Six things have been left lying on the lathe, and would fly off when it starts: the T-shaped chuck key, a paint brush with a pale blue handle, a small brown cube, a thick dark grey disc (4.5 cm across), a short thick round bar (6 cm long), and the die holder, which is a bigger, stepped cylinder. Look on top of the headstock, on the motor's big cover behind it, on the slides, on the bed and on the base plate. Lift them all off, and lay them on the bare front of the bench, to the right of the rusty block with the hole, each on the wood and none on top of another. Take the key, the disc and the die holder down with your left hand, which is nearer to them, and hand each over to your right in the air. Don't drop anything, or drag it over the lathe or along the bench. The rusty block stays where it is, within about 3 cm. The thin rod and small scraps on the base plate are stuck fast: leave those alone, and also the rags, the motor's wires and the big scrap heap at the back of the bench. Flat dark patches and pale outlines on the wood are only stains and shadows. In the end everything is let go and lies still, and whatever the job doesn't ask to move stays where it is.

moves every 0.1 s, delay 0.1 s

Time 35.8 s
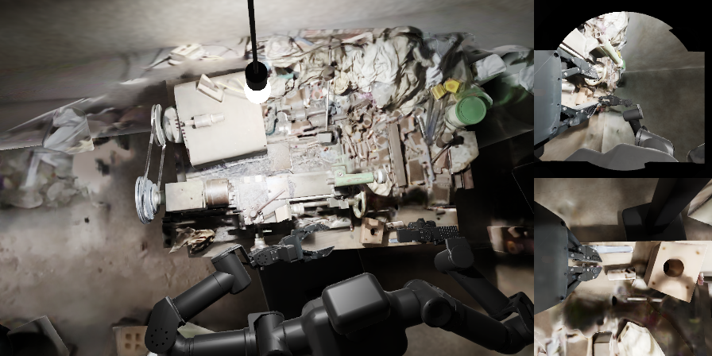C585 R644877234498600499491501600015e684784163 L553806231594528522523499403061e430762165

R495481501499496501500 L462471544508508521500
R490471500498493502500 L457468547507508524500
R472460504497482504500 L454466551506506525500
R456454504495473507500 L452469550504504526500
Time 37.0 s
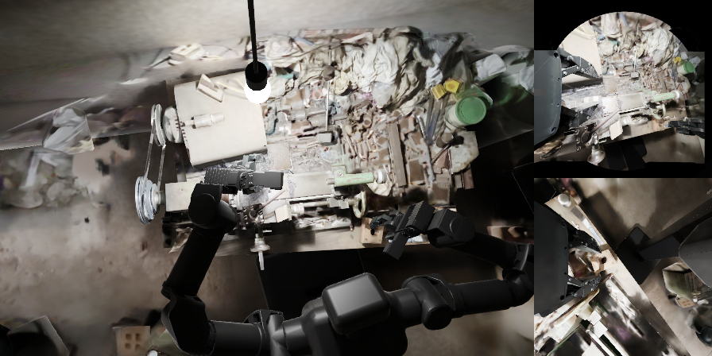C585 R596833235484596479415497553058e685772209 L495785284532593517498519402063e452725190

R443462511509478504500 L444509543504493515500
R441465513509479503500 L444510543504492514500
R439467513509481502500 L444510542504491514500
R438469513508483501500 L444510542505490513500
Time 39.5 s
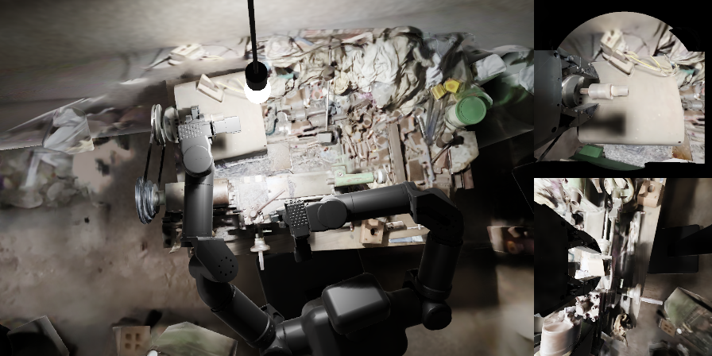C585 R512811249489599506403490477058e606735255 L443806326484592535513537408063e464742218

R500507499 L501507503
R500503499500500500460e500508504 L501502502499500499460
R500502499500500500460e501509504 L501501501499500499460
R500501498499500500460 L501501500500500500460
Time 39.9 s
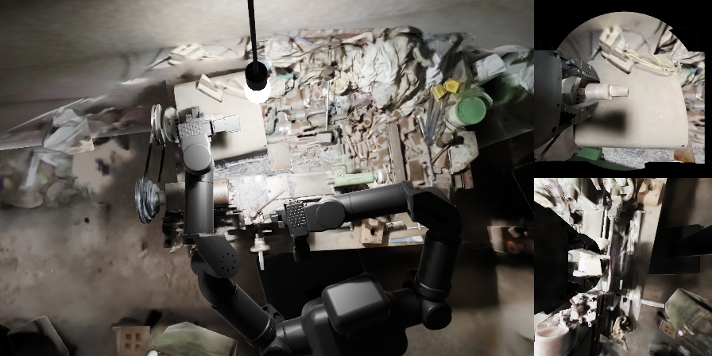C585 R512814249489599506403491477045e605737256 L443808327484593534513536408048e465744219

R500500499499500500460 L501501500501500500461
R500500499500500500460 L501501500500500499461
R500500499500500500460 L501500500500500499461
hold
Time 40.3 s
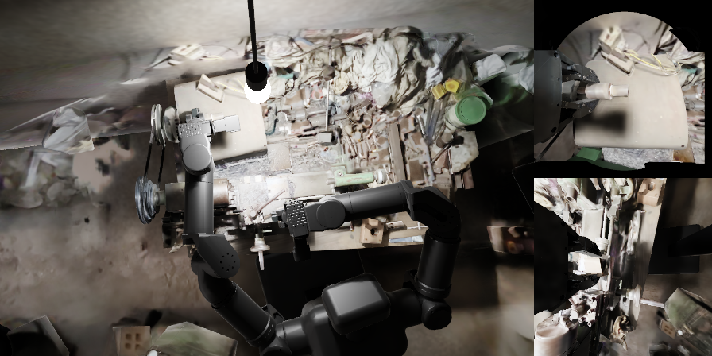C585 R512814249489599506403491477042e606738256 L443808327485593534513536408040e465745219

hold
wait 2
R500498500 L501499500
R501495500 L501497500
R504485501 L502489500
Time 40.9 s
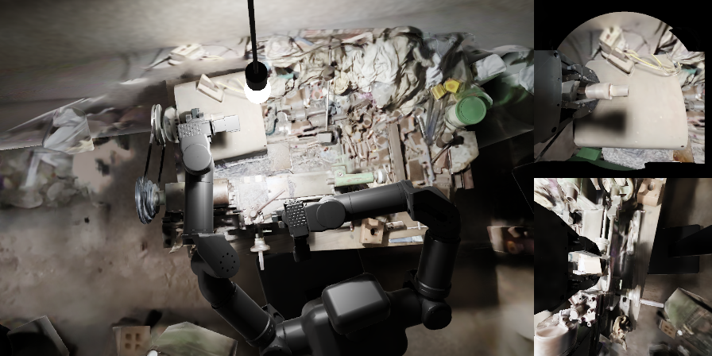C585 R512814249490599506403491477042e606738256 L443808327485593535513537408040e465744219

R506474503500502499490 L502482499
R525474503503509494490 L514475498501504499490
R544480501504514490490 L525470496502507498490
R561491498505516486490e526477488 L543476491503513497490
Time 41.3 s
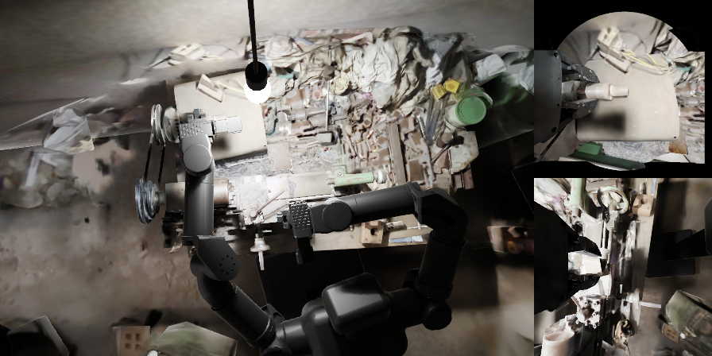C585 R520807248498600506401499484042e609734254 L447804325487594533511534407040e464742217

R568497499506519484490 L552484487504516496490
R570503497506519484490 L558488483504517495490
R570505497507519485490 L558489483505517496490
R571508498507519486490 L558488483507517496490
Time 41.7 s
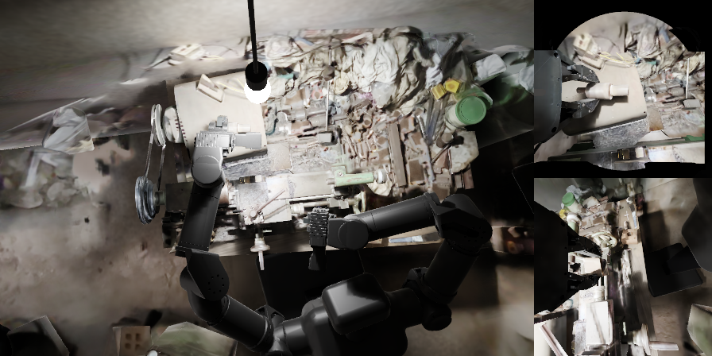C585 R548808246522597510403521511042e619726249 L468801318501593537492537408040e459734209

R570509498506519487490e522480481 L558489482508517497490
R570511499505518488490e524483481 L557489482508517497490
R570512502506518489490 L558489482508517497490e488501486
R569516501505518491490 L557489481510517497490e488503487
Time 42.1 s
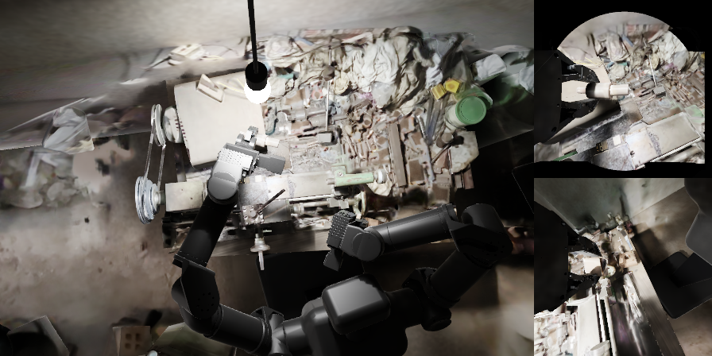C585 R576813245542590508415536537042e628720244 L492800310515589543472546415040e455731202

R569518500503517493490 L559491481510517496490
R568522502503517495490 L558492479510517497490
R566525503502518496490e539506485 L558489481511516497490
R565528503501518497490e539509483 L557490480511516496490
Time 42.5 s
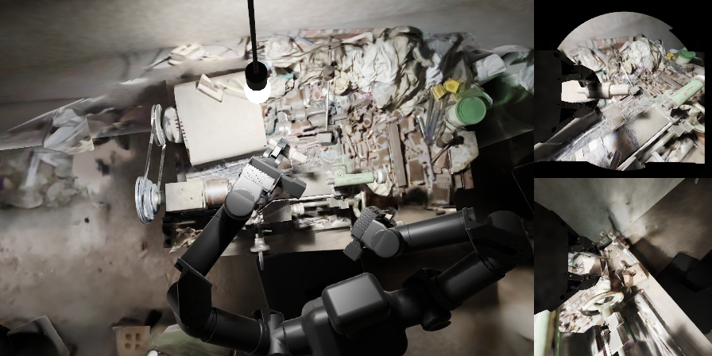C585 R603822245551586501429541557042e643723240 L515799302530582549456557431040e452732198

R565530505502518498490 L557490479511516496490
R563535502502518501490 L556491479511515496490
R562537498501519502490 L558492479511514496490
R560537496502519504490 L558494478511514496490e504505510
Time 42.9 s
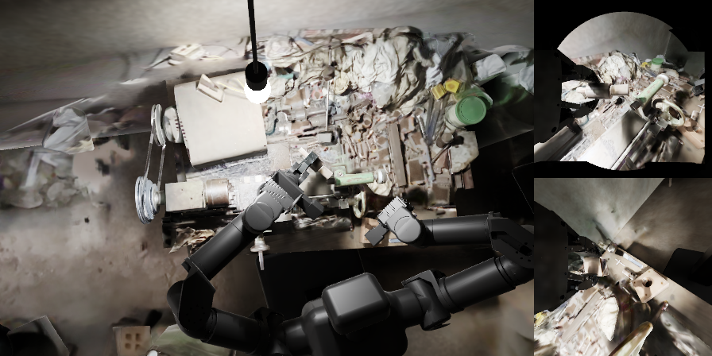C585 R628836247551586492445540573042e659728232 L538797293545573552447569450040e452732198

R558538497504518505490 L558494478511514495490e505506512
R556537496505518508490 L558494478510514494490
R556537495506518509490 L558494477510513494490
R555534494511520513490 L557496478510512493490
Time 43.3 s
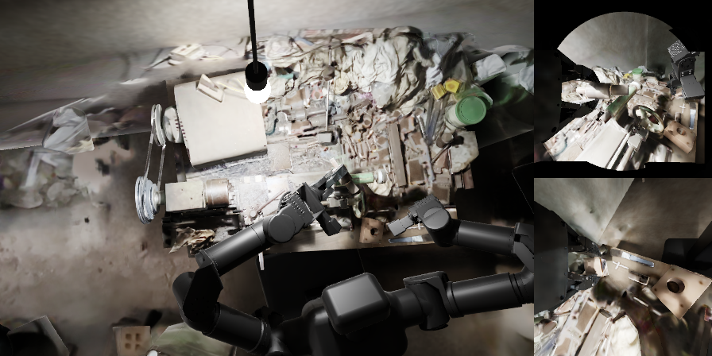C585 R650852246538591486459530586042e672731218 L562796283560562551444578471040e456733204

R556532491515522516490 L557498477510512493490
R549531491515521515490 L557501477508510492490
R542533491513519512490 L557502478508510492490
R523530493507511507490 L557504478507509492490
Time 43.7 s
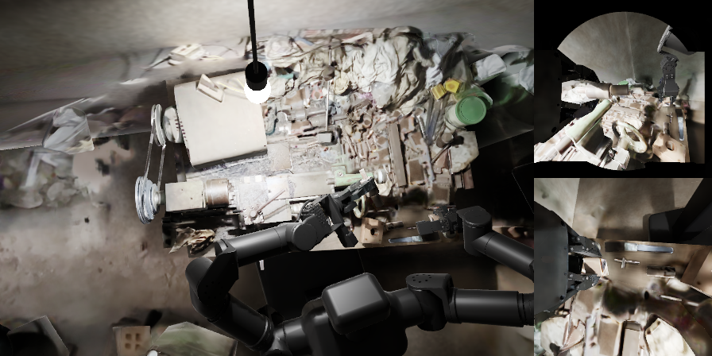C585 R668867244514599498480505598042e676729203 L585797274573549547449586490040e464735213

R512526495502505502490 L556506478506508491490e530523531
R502518501 L548506481505506492490e527526528
R503512500 L540506484503504493490
R503506502 L527501491503503494490
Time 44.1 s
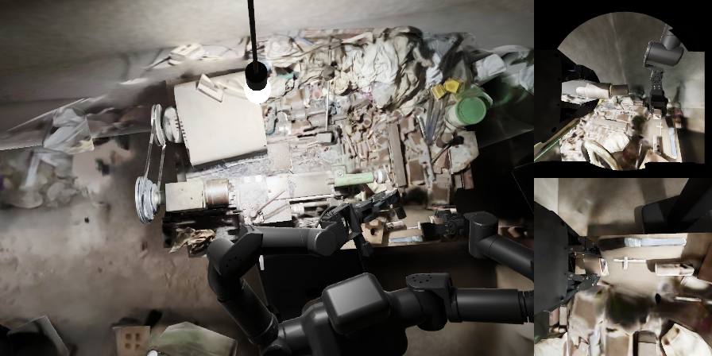C585 R671876242509600501486500599042e679734203 L605802266582538543457590500040e475742224

R502504501 L518498495503502496490
R503501502 L508495502502500498490
R503500502 L504494503e500506502
R503500502 L502493504e498506501
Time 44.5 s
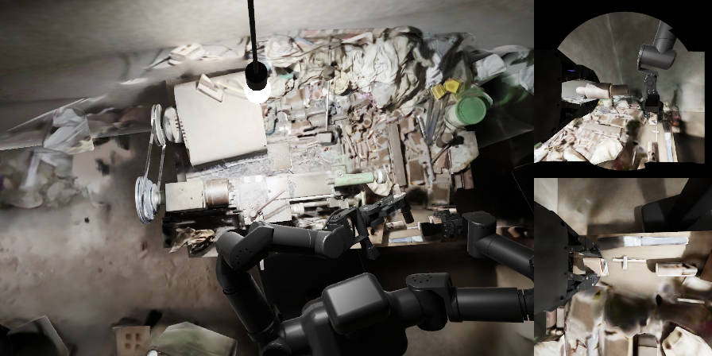C585 R671877242509600501487500599042e680736204 L610803263584535541460592502040e479746227

R503500502 L501493504
R503499502 L501493504
R502499501 L501492504
L501494503
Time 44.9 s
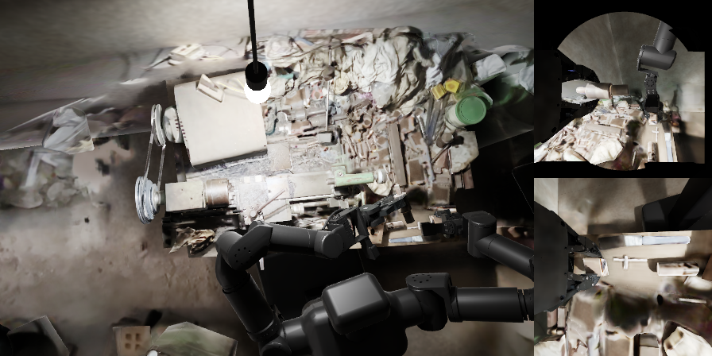C585 R672877242509600501487500599042e680736204 L611803263584535541461592502040e479747227

L500496502
L500498501
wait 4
R500500501500500500514
R500499500500500500512
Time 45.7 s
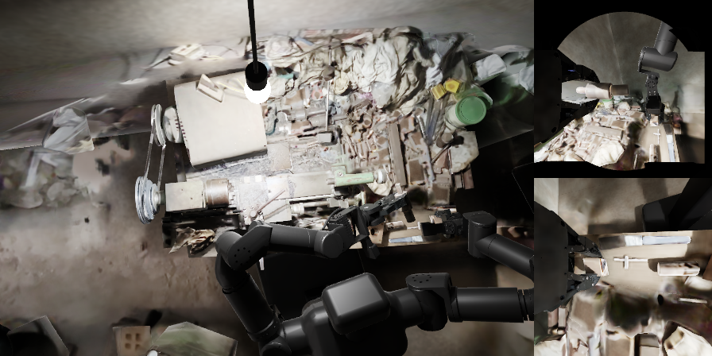C585 R672877242510600501487500599042e680736204 L611802264584534542461592503040e479747227

R500497500500500500510
R499495500
R497484500
R496473500498501501500
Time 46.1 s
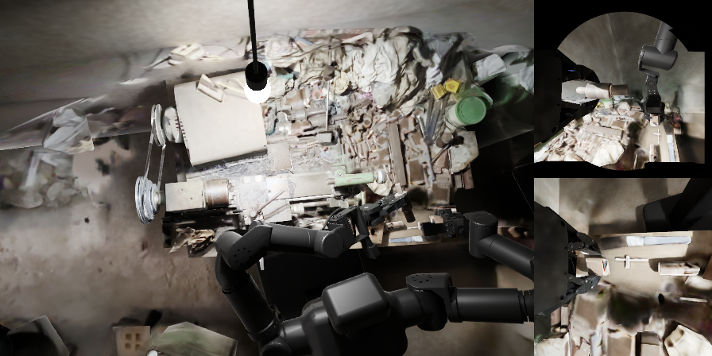C585 R672875242510600501487500599051e679734202 L611802264584534542461592503040e479747227

R484457505493512505516
R472447511488521510516
R463442521487525515513
R462443523485528517505
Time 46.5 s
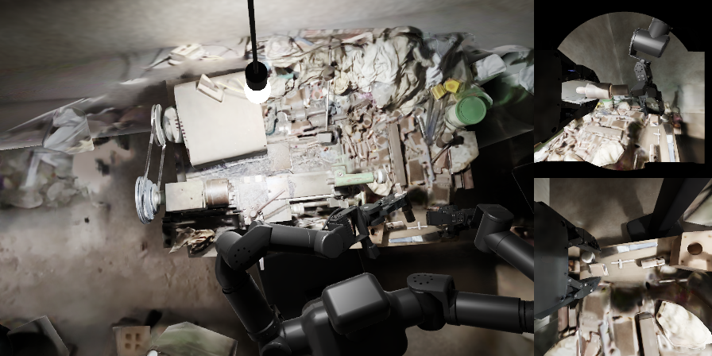C585 R664858242498599485508516598065e676726198 L611802264584534542461592503040e479747227

R463444522485528519500
R462445521485528521500
R463445519484528523500
R463445518484527524500
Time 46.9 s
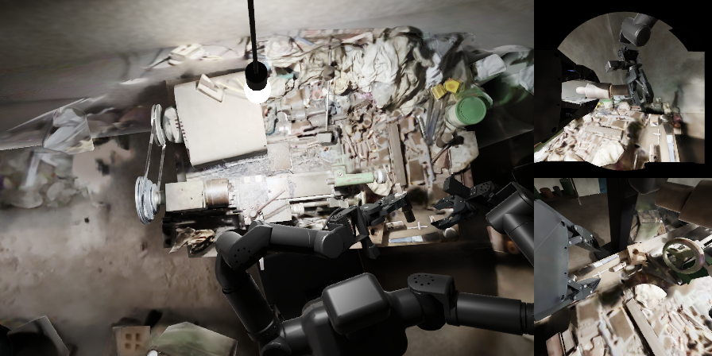C585 R648834248460586470538546580067e676727198 L611802264584534542461592503040e479747227

R465445516484526525500
R466445515483525525500
R467448514483523525500e505509504
R467451512483520524500e505509502
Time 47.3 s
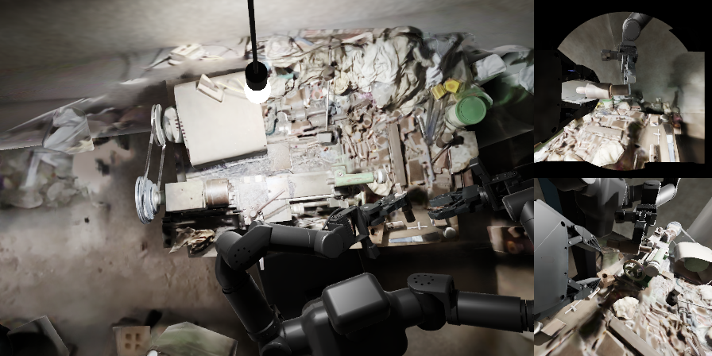C585 R633811254422557474540577549067e677728200 L611802264584534542461592503040e479747227

R462470507489514518500
R458489502493508511500
R461501495496503506500
R468507493
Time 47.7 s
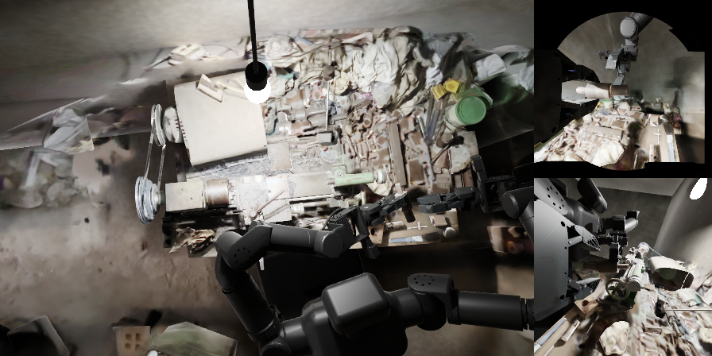C585 R618801256408535483529591530067e678731200 L611802264584534542461592503040e479747227

R477506495
R484504497
R491502499
R494501499
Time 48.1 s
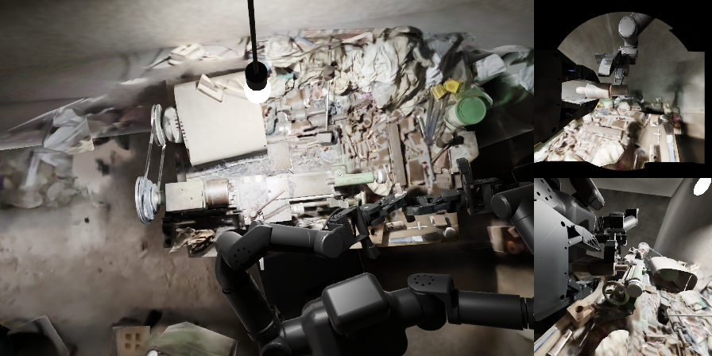C585 R610803255408534483529591529067e678731201 L611802264584534542461592503040e479747227

R496500500500500500460
R497500500500500501460
R498500499500500501460
R498498499499500501460
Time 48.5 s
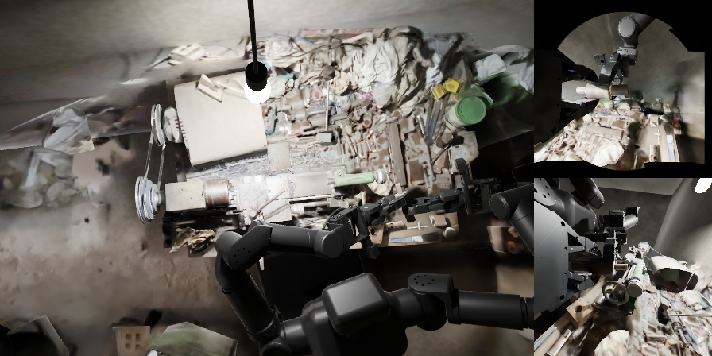C585 R609804255408535484529591530041e678732201 L611802264584534542462592503040e479747227

R498498499499500501460
R498498499499500501460
R498499499
R498499499
R498499499
R498499499
R498499499 L500500500500500500518
R498499499 L500500500500500500518
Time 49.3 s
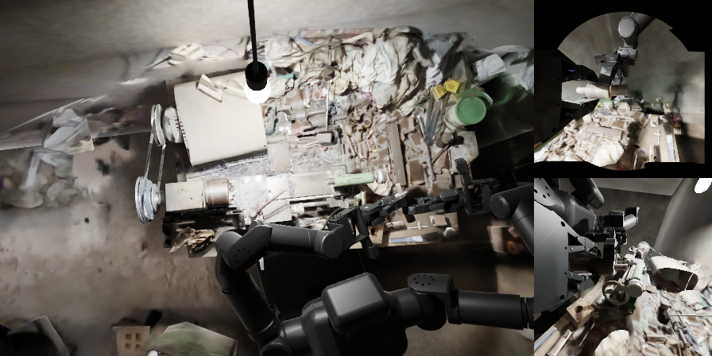C585 R609804255408535484529591529041e678731201 L611802264584534542462592503040e479747227

R500499501 L496499498500500500516
R503500503 L491501496500500501507
R512509505503498498490 L482499490e480504492
R518517506506495495490 L474497486e471502487
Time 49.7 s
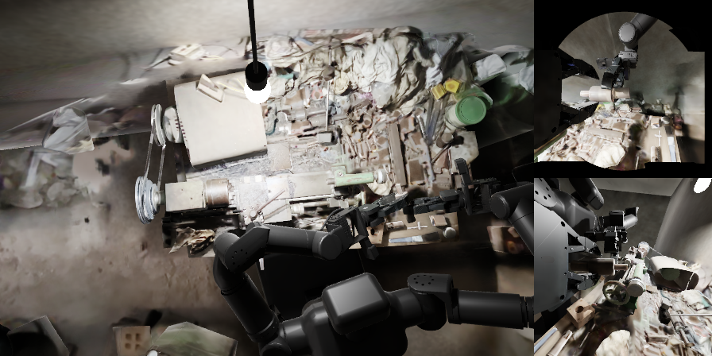C585 R610805255408535483530591529041e679732201 L609799263585532542462593505056e476746226

R524538502513488486490 L466493482
R528555498520482477490 L462491478
R528560495523477475490 L463492480
R527559493523475476490 L468495482
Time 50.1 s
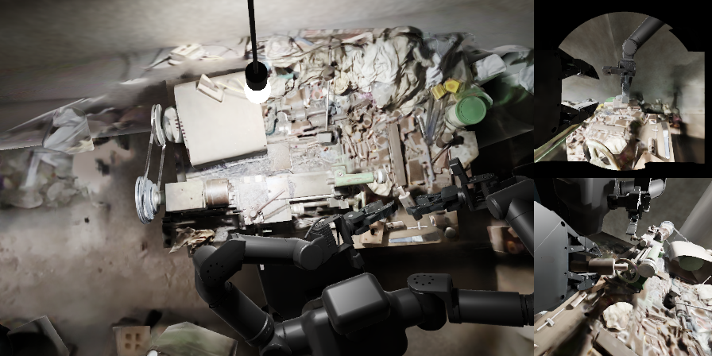C585 R622824255425562476542572555041e679734202 L596794257585532542463593505057e462745217

R529559492523474477490 L479498487
R530558489523473478490 L486501492
R533557487524473480490 L493505495
R534557484525472481490 L497506497
